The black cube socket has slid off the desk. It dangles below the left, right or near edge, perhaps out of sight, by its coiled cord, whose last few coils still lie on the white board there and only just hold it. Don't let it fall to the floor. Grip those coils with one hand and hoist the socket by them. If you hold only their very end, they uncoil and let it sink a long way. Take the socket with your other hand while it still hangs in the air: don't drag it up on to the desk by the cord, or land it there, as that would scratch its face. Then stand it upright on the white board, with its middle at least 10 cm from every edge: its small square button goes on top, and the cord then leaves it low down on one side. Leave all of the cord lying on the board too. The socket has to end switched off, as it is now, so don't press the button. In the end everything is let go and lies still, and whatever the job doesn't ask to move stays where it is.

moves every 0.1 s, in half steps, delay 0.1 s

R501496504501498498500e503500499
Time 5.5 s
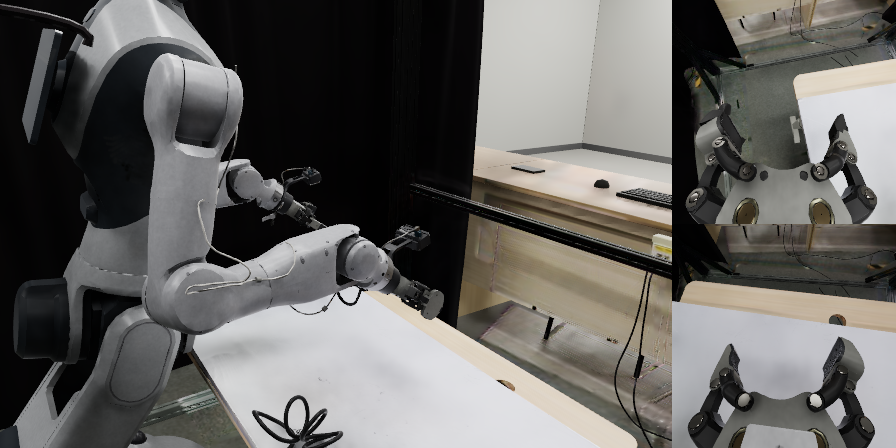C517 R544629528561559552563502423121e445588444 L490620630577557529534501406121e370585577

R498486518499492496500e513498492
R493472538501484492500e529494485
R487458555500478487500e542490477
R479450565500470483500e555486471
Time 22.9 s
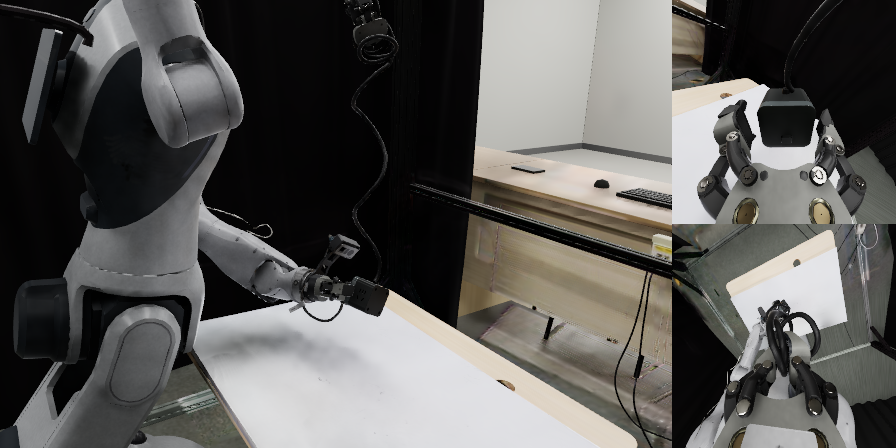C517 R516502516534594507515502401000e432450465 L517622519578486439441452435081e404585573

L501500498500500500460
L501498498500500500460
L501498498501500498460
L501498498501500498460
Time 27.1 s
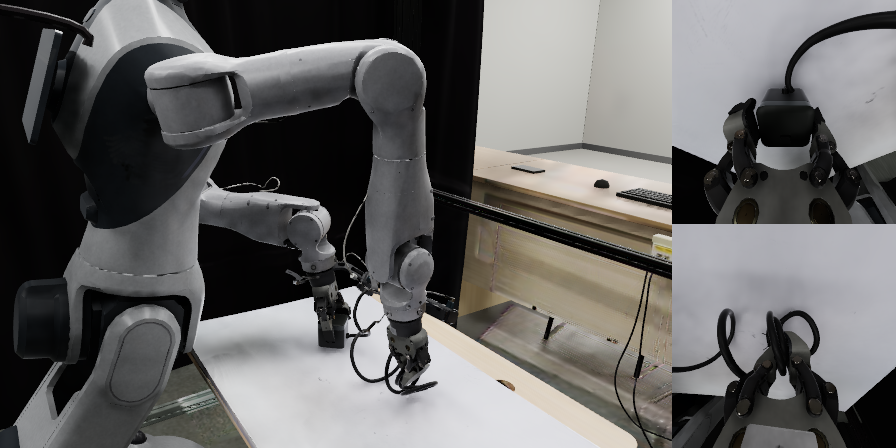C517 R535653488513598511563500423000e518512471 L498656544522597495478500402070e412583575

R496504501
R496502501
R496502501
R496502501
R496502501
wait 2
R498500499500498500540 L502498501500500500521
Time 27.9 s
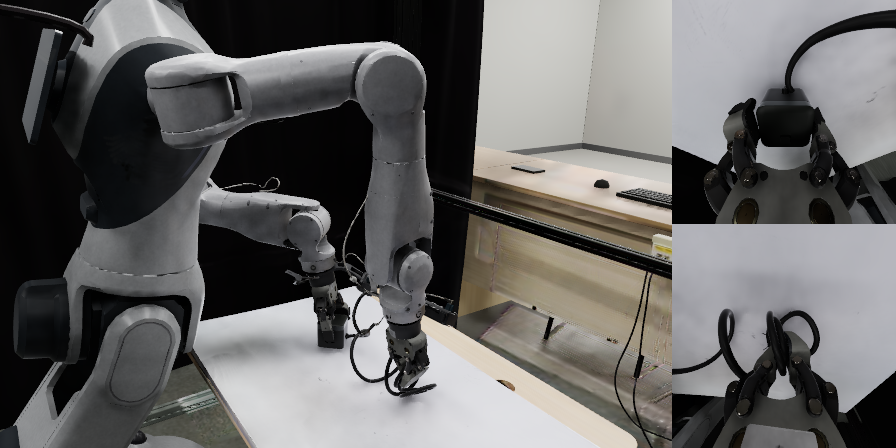C517 R534654488513598511563500423000e518513472 L498656544521598495478500402070e412583575

R498500499500498500540 L502498501500500500521
R499500497497500501540 L501500498500500500518
R501500498498500499521
R503500499500500500508
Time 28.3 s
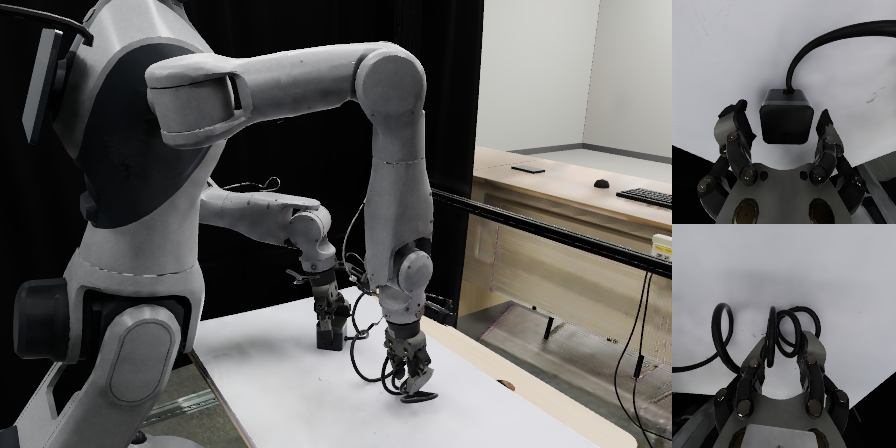C517 R534654488513599511564500423045e518513472 L498656544522598495478500402089e412583575

hold
hold
hold
hold
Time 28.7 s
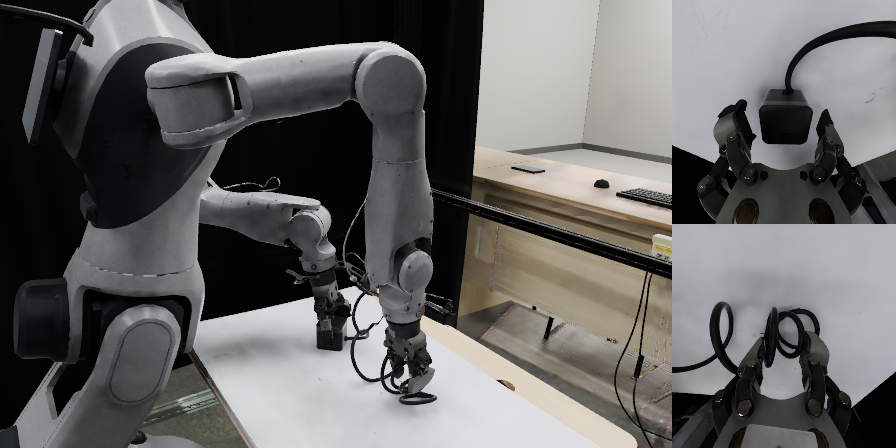C517 R534654488512599511564501423049e518512472 L498656544522598495478500402090e412583575

R499488497 L497490501
R497478497 L499478502
R493444495 L500442500499500496500
R490418492 L497414501498500493500
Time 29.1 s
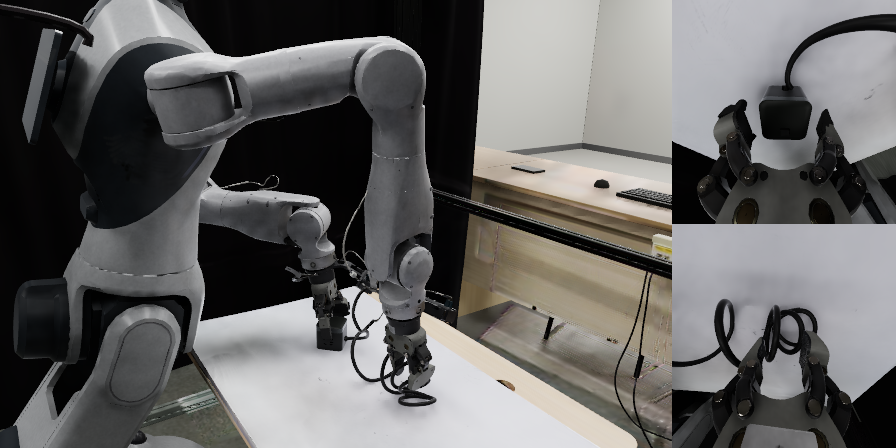C517 R533650487512599511564501423049e517509471 L497653545520598495478500402090e411583576

R490402492 L489402502498500489500
R490400492 L479404505497500484500
R490402492 L470410506494500481500e452508545
R492402493 L464412506495500479500e449506548
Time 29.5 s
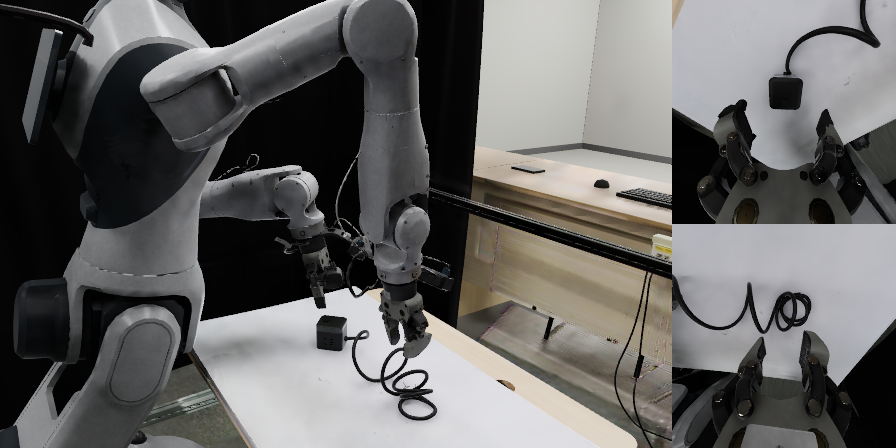C517 R531632485512599511564501423049e513492466 L494635545528596494479500402090e405585580

R495430496 L472438507497502484500
R498456499 L481460500498502489500
R496480499 L491482501
R497492501 L496492499
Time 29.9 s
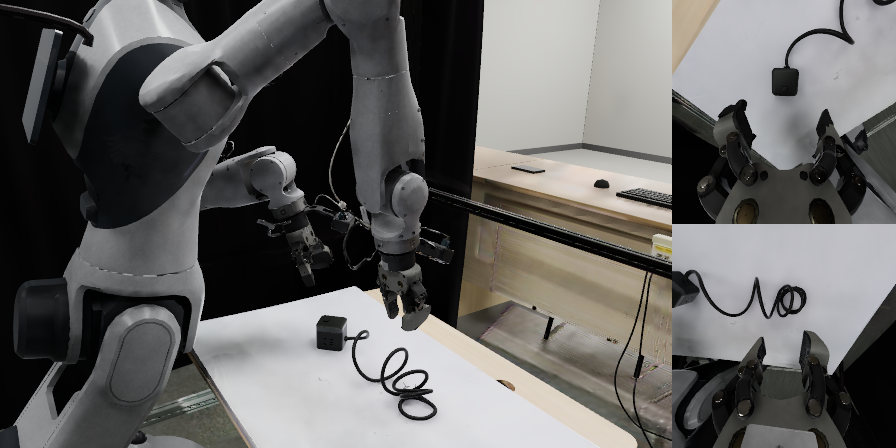C517 R530620484513599511564501423049e507481462 L489624547537593492479500402090e398585586

L500496500
L500494500
L500494500
L500494500
L500498500
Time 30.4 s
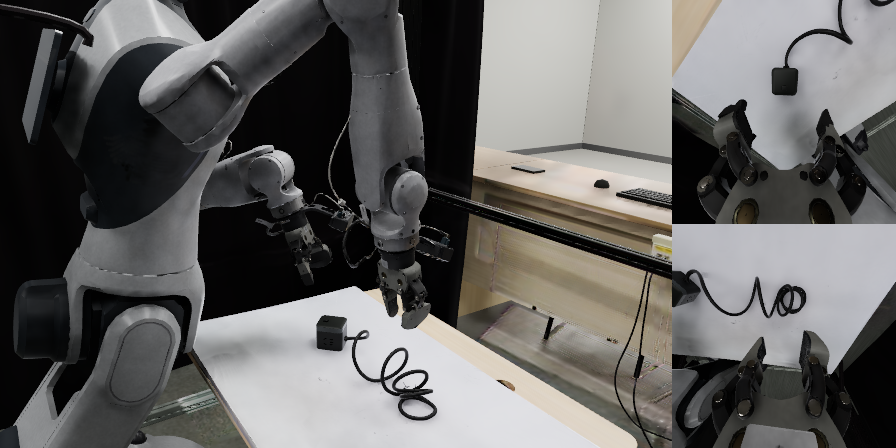C517 R530620484513599511564500423049e506480462 L489624546538592492478500402090e397585586

hold
hold
hold
hold
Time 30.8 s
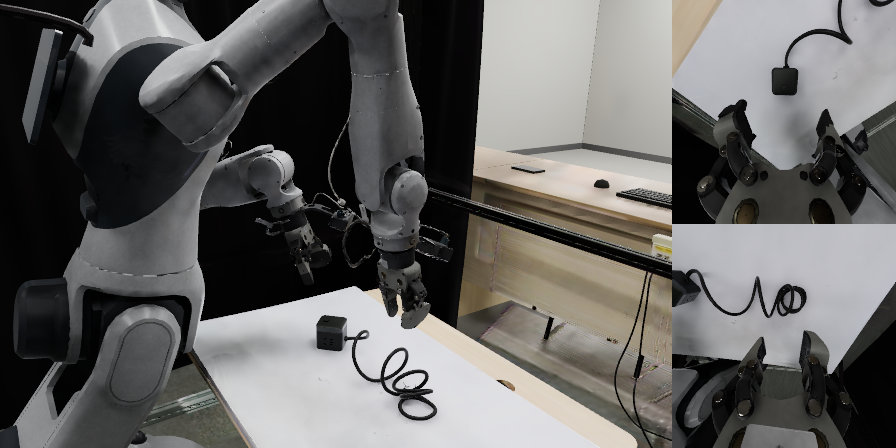C517 R529620484513599511564500423049e506480462 L489624547538592492478500402090e397585586

hold
hold
hold
hold
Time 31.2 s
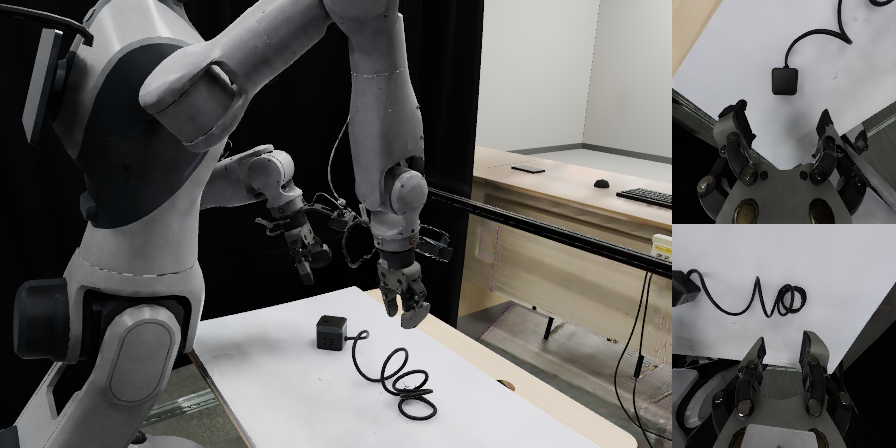C517 R529620484512599511564500423049e506480462 L489624547538592492478500402090e397585586

hold
hold
hold
hold
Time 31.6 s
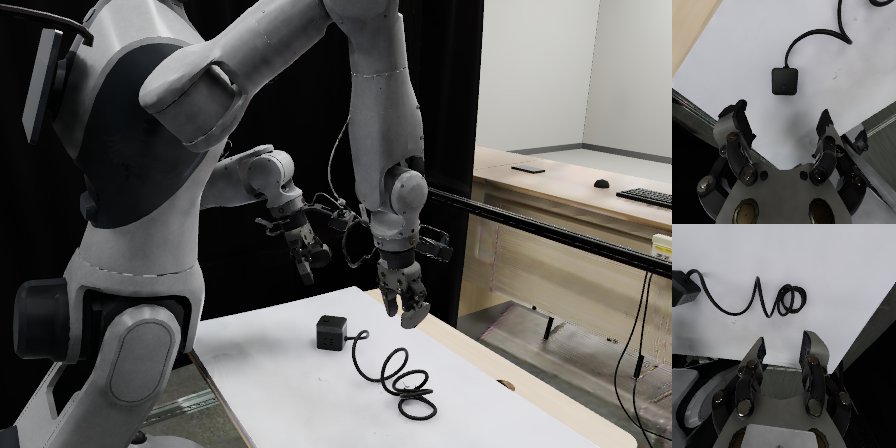C517 R529620484512599511564501423049e506480462 L489624546538592492478500402090e397585586

done
